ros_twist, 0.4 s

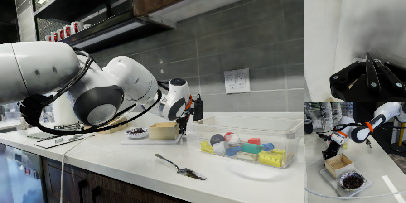R 918 -13 18, 56 28 -78, -75 -24 -62, 0. Camera 16 -514 266, 79 61 -6, 60 -79 -9

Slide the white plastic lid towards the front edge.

twist: {linear: {x: -0.045, y: 0.028, z: 0.000}, angular: {x: -0.01, y: 0.00, z: 0.00}}
gripper: {position: 0.000}
